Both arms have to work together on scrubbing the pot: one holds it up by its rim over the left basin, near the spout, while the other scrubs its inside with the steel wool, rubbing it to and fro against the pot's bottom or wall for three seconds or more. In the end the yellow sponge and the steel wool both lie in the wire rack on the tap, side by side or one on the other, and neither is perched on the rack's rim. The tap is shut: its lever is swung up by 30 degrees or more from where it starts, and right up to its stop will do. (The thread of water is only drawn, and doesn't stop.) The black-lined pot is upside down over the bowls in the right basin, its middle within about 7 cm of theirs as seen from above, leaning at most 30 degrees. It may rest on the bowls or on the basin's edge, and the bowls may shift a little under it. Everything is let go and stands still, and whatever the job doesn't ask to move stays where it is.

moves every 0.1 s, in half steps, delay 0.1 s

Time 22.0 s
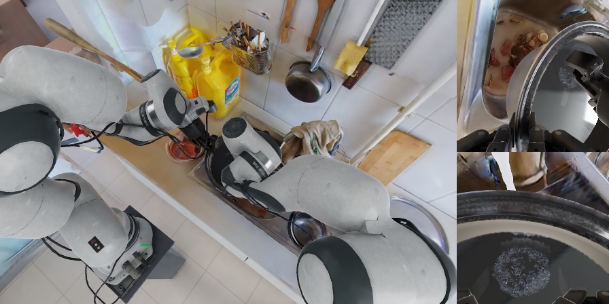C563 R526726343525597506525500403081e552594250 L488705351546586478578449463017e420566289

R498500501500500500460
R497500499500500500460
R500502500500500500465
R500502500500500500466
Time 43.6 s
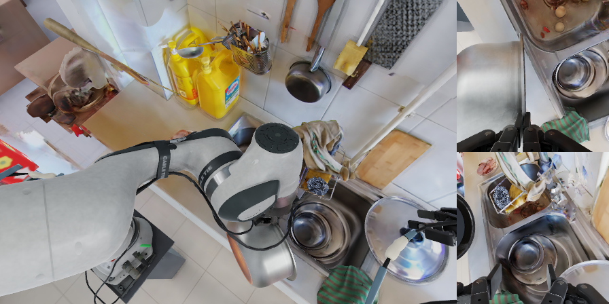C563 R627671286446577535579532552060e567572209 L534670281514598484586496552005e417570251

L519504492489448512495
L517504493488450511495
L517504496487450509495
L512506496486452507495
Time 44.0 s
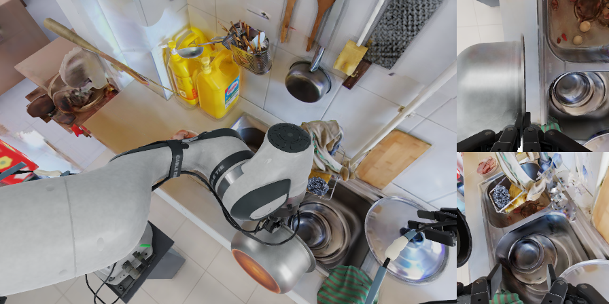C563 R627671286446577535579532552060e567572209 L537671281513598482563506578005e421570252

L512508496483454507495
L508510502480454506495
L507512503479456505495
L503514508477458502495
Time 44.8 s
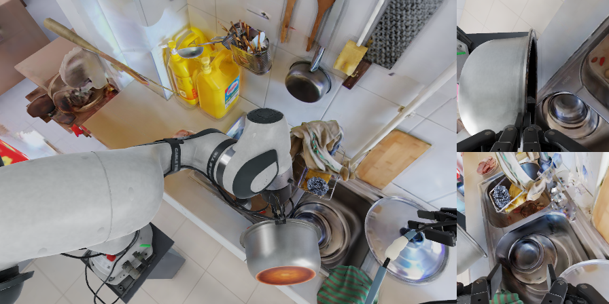C563 R627671286446577535579532552060e567572209 L538677284521591464500537593006e426569257

L478528535466468497495
L473534535464470493494
L468538532465472492495
L468546524464474491495
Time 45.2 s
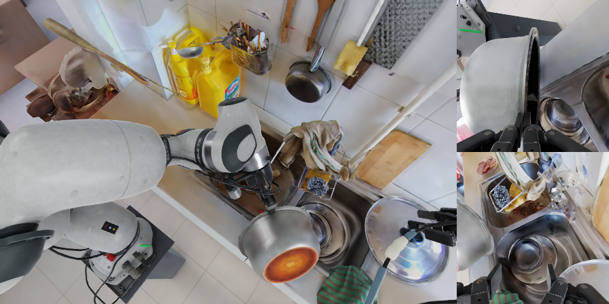C563 R627671286446577535579532552060e567572209 L533683292533580450478558579006e428567266

L469548526463476489495
L480548516464478486495
L489546512467480484495
L499542503469482483495
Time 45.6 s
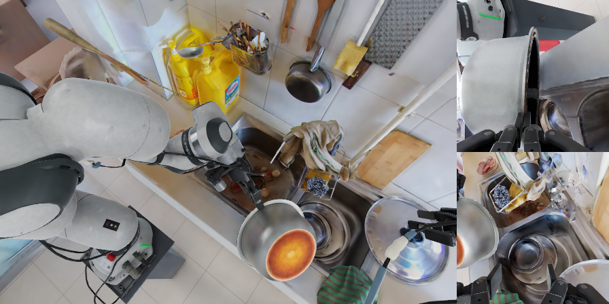C563 R627671286446577535579532552060e567572209 L527695298550560438470579553006e432568285

L503542501469482483494
L504542502470482484495
L506540501473484485494
L507530500480488489494
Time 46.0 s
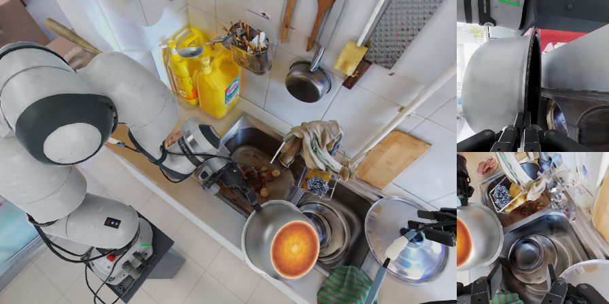C563 R627671286446577535579532552060e567572209 L526704298564540435473591530006e435573306

L506522498484492491494
L503508498492496496494
L503500498
L502494499
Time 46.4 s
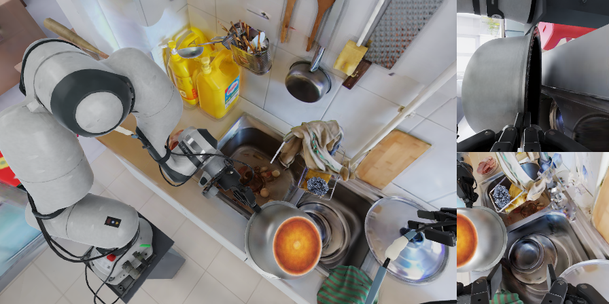C563 R627671286446577535579532552060e567572209 L527709298569532435476595520006e437579318

L501494497
L502496496
L501496494
L501496497
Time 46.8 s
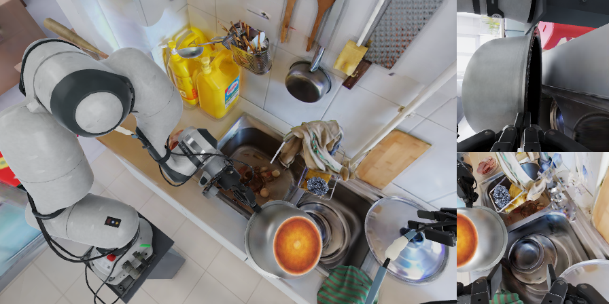C563 R627671286446577535579532552060e567572209 L527708298569532435476595520006e437579318

hold
hold
hold
hold
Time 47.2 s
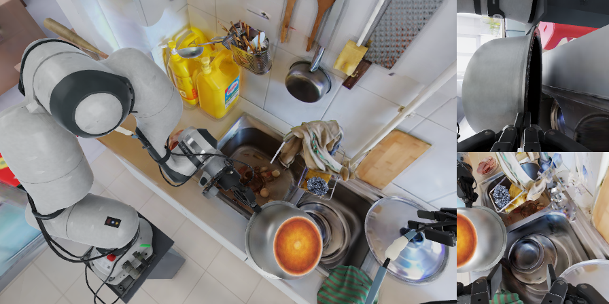C563 R627671286446577535579532552060e567572209 L527708298569531435476595520006e437579319

hold
L519510496490498500494
L538522491483496500494
L558540492474496498494
L561548497472498498494
L557548509469498497494
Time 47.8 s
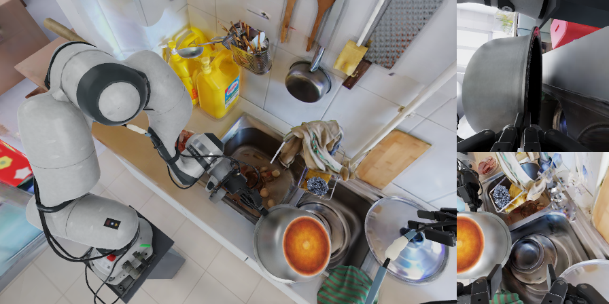C563 R627671286446577535579532552060e567572209 L535713296571522433476597506006e441589329

L550550516472500498494
L540546526477500499494
L537540525481500501494
L532532529490496502494
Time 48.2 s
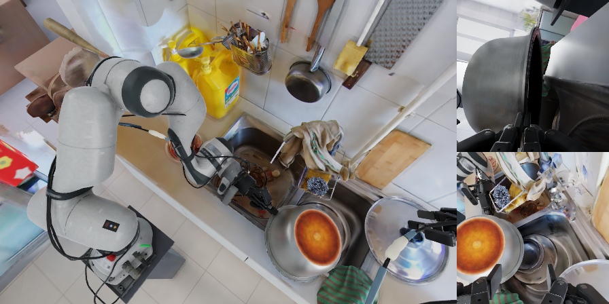C563 R627671286446577535579532552060e567572209 L545722300573508432477596487006e447607343

L531528530495494503494
L532522529499490506494
L537520528501488504494
L536520524504488502494
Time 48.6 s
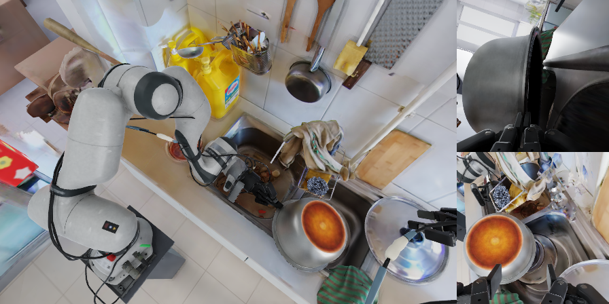C563 R627671286446577535579532552060e567572209 L551727307576507436475595482006e449614345

L536518524507490500494
L531516527512490496494
L531514530517490496494
L526514531523490494494
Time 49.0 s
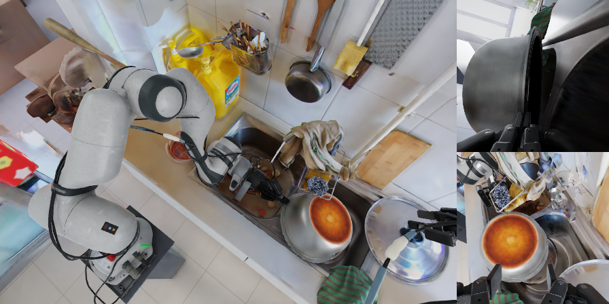C563 R627671286446577535579532552060e567572209 L557730312581511442478597486006e451616345

L527514528525490495494
L525512522527492496494
L524510517528492498494
L520506508523494501494
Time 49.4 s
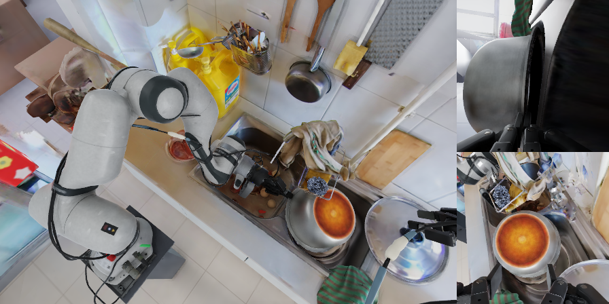C563 R627671286446577535579532552060e567572209 L562732318585517450482598503006e452615344

L518502502517496500494
L508502497510500500494
hold
L497506499
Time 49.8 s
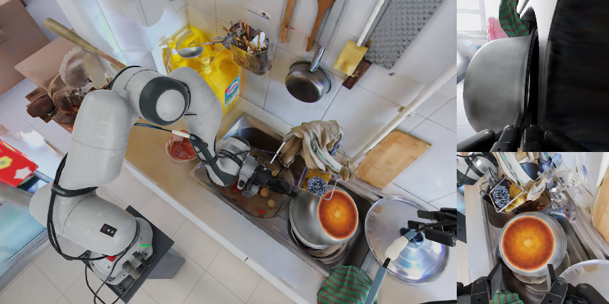C563 R627671286446577535579532552060e567572209 L566732319586521454482598513006e454613342

L497506499
L497504499
L499504498
hold
hold
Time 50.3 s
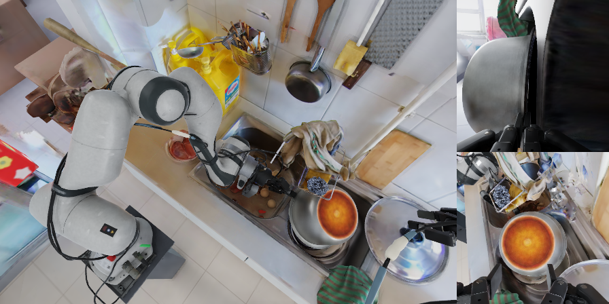C563 R627671286446577535579532552060e567572209 L565733319586522454482597513006e454613342

hold
hold
L500498500500500500514
L500496500500500500508
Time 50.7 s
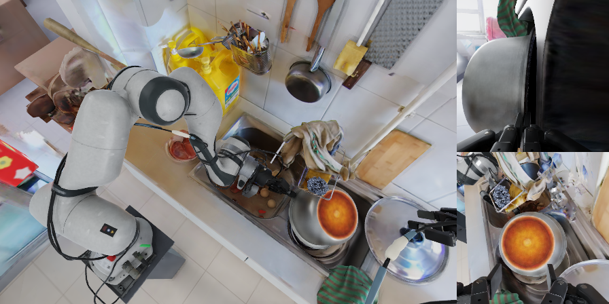C563 R627671286446577535579532552060e567572209 L565733319586522454482597513006e454613342

L487494506500500500509
L475494513
L460488520500500500505
L455482519501502502500
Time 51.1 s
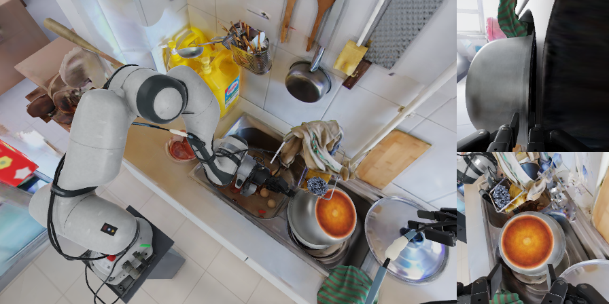C563 R627671286446577535579532552060e567572209 L562732320586522454482597513016e452611342

L441464507510510510512
L430446497516514516509
L425434494518516519516
L427440493515514519509
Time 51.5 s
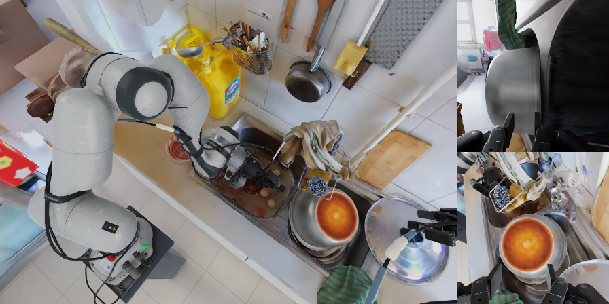C563 R627671286446577535579532552060e567572209 L551723322581532450477595522029e447598336

L446462496512510514510
L464474498508506509500
L484490499503504505500
L496498501
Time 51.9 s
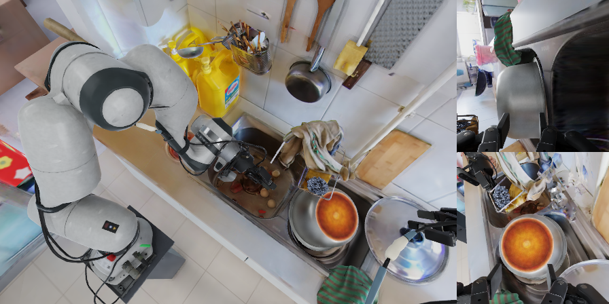C563 R627671286446577535579532552060e567572209 L541716321574542448471590532040e442585325

hold
hold
hold
hold
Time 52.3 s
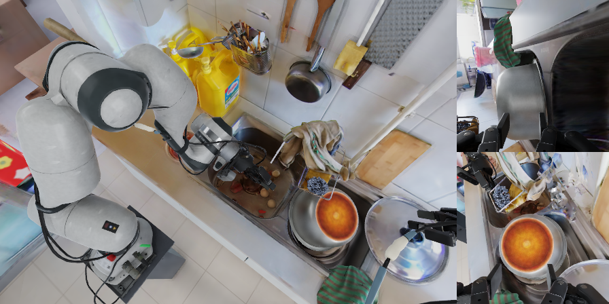C563 R627671286446577535579532552060e567572209 L541715321574543448471590532040e442584324

hold
hold
hold
hold
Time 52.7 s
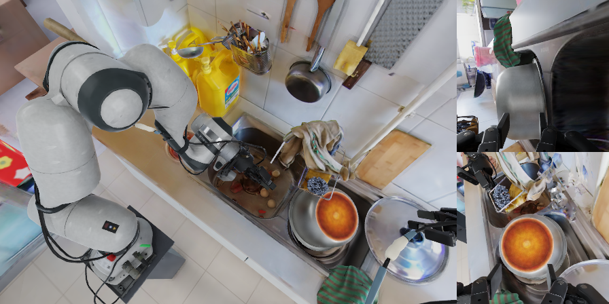C563 R627671286446577535579532552060e567572209 L541715321574543448470590532040e442584324

hold
hold
hold
hold
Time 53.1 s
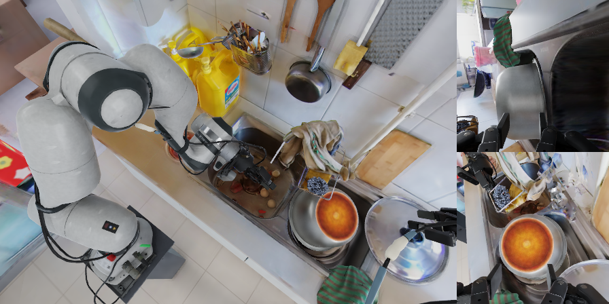C563 R627671286446577535579532552060e567572209 L541716321574543448470590532040e442584324

hold
hold
hold
hold
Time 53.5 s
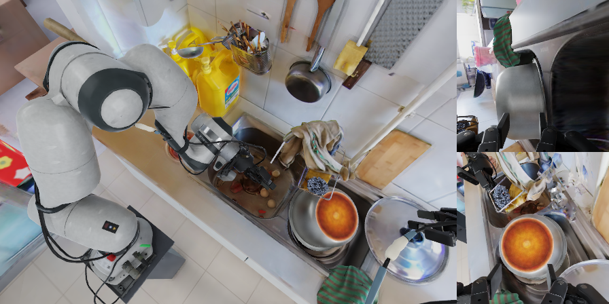C563 R627671286446577535579532552060e567572209 L541716321574543448470590532040e442584324

done
